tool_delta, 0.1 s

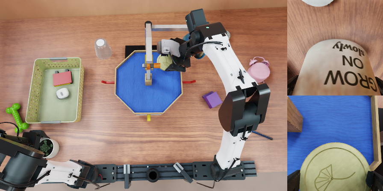R 85 730 388, -57 82 5, -2 -7 100, 76. L -412 855 61, 34 94 -3, 6 1 100, 78. Camera 895, -1 95 32, 100 1 0

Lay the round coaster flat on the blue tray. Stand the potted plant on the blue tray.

R503493508503500502459 L500500500500500500459
